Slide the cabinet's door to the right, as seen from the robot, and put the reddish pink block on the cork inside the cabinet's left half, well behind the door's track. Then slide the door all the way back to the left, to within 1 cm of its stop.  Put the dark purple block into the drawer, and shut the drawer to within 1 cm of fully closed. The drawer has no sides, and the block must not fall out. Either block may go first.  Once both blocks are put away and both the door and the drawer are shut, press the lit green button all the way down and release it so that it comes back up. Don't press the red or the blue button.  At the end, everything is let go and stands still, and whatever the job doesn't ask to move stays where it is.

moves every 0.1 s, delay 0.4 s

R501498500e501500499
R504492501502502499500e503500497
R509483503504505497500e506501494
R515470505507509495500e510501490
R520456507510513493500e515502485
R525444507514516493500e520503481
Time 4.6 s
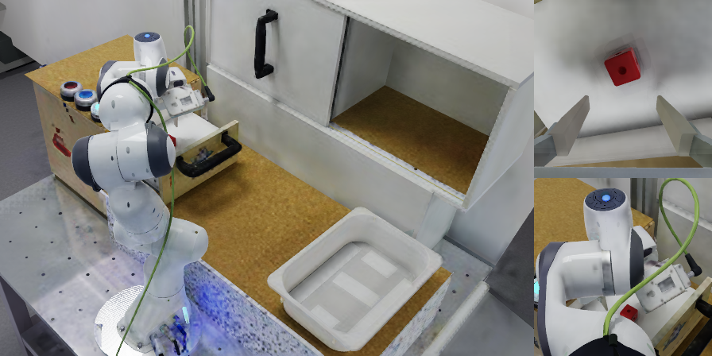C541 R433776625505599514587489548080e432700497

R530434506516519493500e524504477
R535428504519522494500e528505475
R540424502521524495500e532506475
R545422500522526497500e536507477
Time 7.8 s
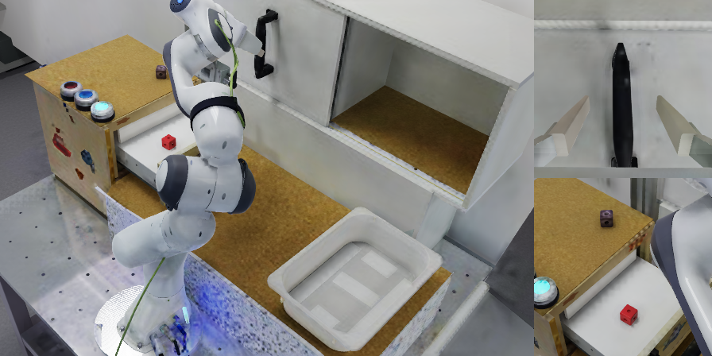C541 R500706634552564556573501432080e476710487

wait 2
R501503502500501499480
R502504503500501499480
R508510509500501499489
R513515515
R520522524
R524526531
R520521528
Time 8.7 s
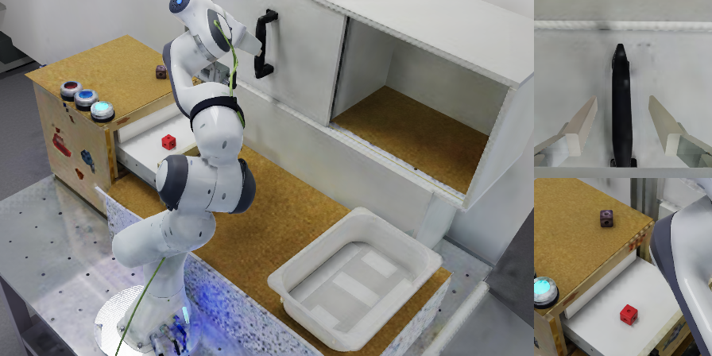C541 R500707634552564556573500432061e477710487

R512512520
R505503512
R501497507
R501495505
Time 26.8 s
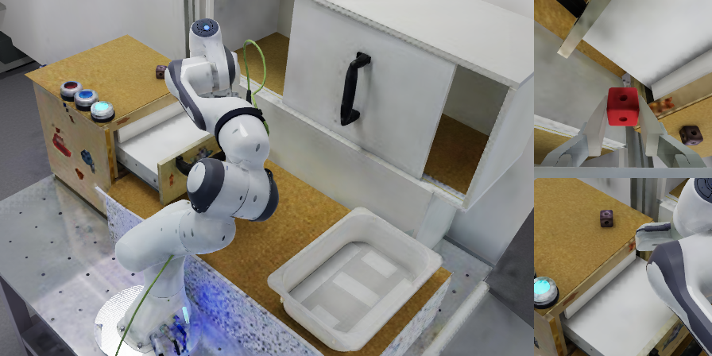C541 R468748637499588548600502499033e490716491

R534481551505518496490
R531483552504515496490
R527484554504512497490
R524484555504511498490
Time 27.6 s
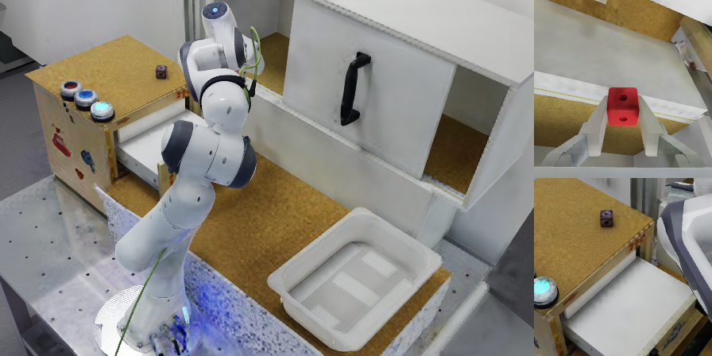C541 R492745656520587546591501458033e476704508

R519476544505504492490
R523471545505505488490
R525474548504506486490
R522486542502505488490
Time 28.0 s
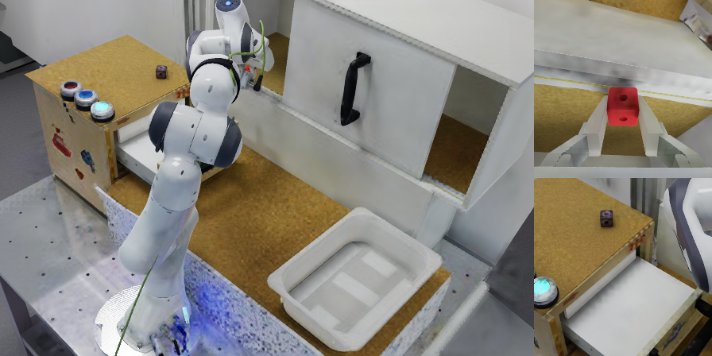C541 R500748667519588543587506450033e465701522

R523502539500504491490
R520508534500502494490
R517506532501500496490
R514504528502499497490
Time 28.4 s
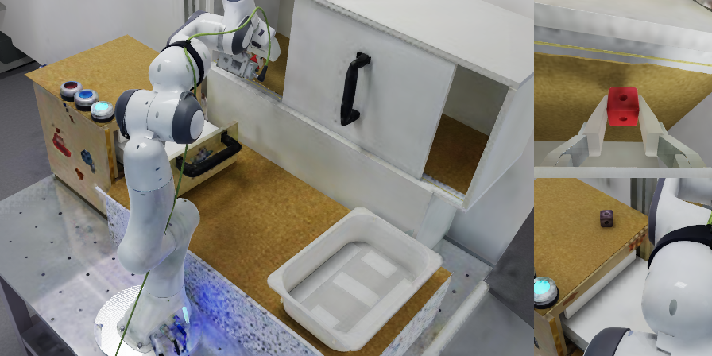C541 R506741676523586545584506446033e445701538

R509506524502498497490
R505509521502498497490
R502510519502498497490
R501511519502497497490
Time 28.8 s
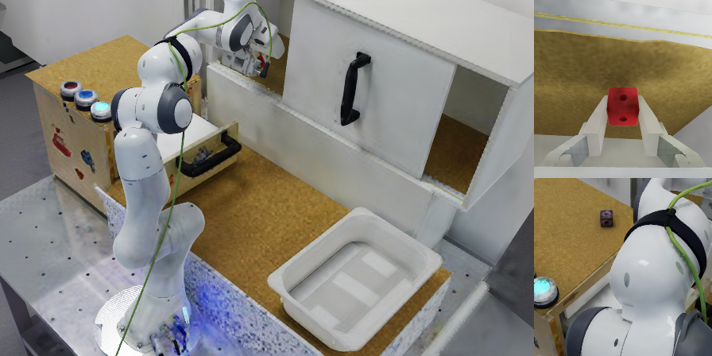C541 R512744682529586542581502441033e439706550

R502509518502497497490
R503511518503498498490
R503512517503498498490
R503512517503497498490
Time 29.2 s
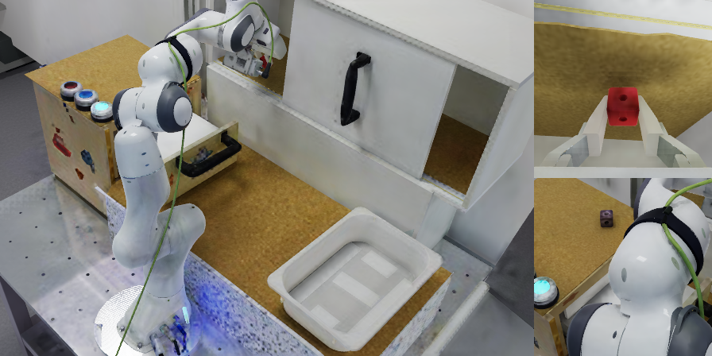C541 R513746683530586541581501441033e438707553

R503511517503497497490
R503509517504497497490
R504507517504497497490
R504506517504497497490
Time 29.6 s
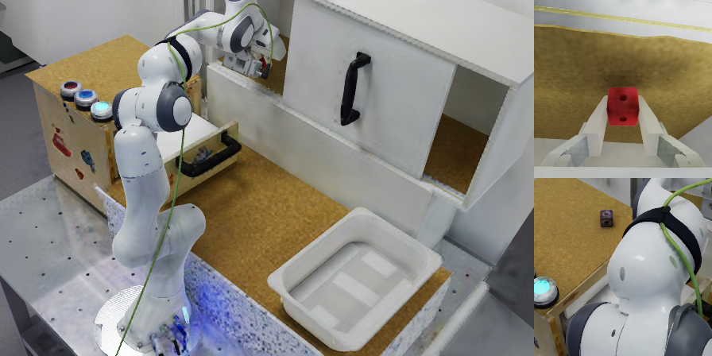C541 R513747683529587540580500441033e438708553

R503505516504497497490
R503505517504497497490
R503505514503498498490
R503504510
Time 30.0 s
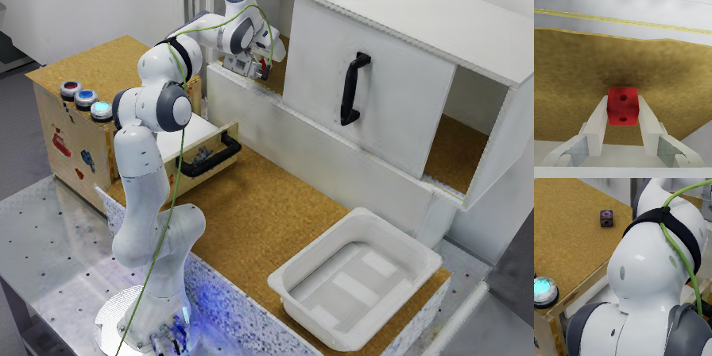C541 R513748684529587540580500441033e438708554

R503501506
R501497503
R500497500
R499497500
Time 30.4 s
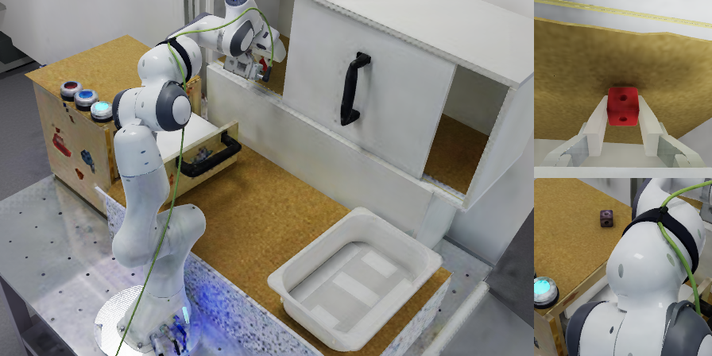C541 R514750687530585543582501442033e438709555

R499497500
R499497500
R499498499
hold
hold
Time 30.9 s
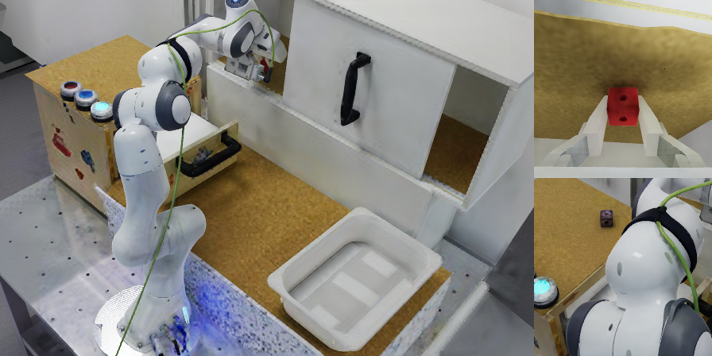C541 R514750688530584544582500443033e437709556

R499501498
hold
hold
R499500499499500500540
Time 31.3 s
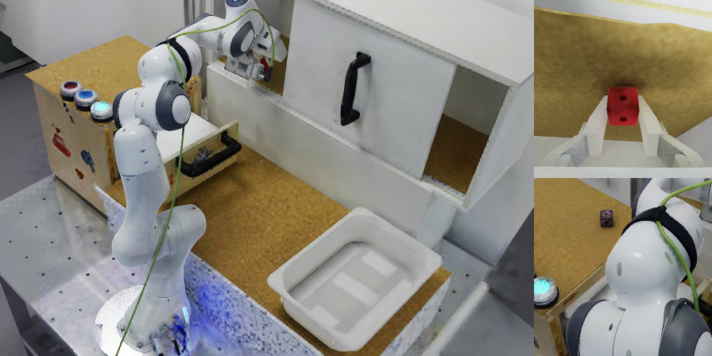C541 R514750688531584544582500443033e437709556

R500499499500500500540
R498495497500500500540
R496491495500500500521
R490482487500500500506
R484473479
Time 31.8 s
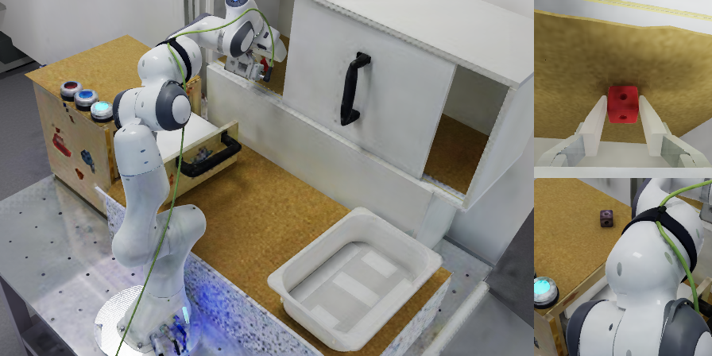C541 R514750688530585544582500443048e437709556

R477471468
R471473460
R470482456
R473501463500499505500
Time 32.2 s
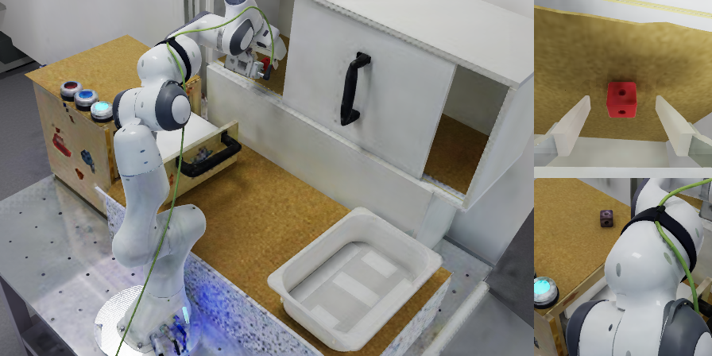C541 R513747687531584544582500443078e437708555

R473519468499497508500
R475525478500495509500e588494446
R471519476502494509500
R469505469503494508500
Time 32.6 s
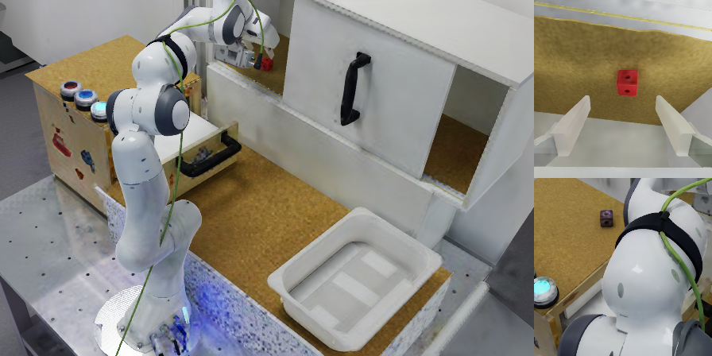C541 R509733678538582543580494440078e439703543

R469497461504496505500
R472494457504496503500
R475495454504497502500
R482496452505497501500
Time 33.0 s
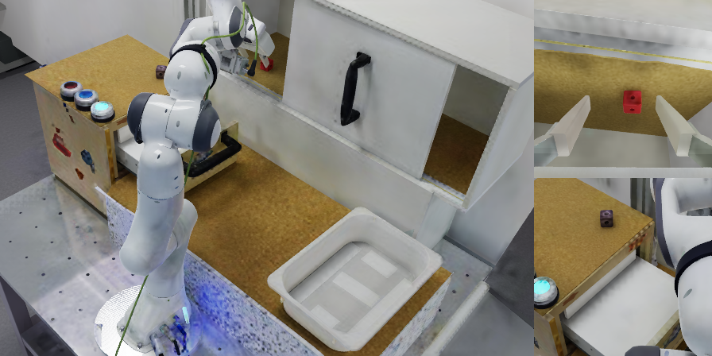C541 R505737669536585540580495440078e457700528

R488497450505498500500
R496497450506498500500
R502498450506498499500
R508498453506498498500
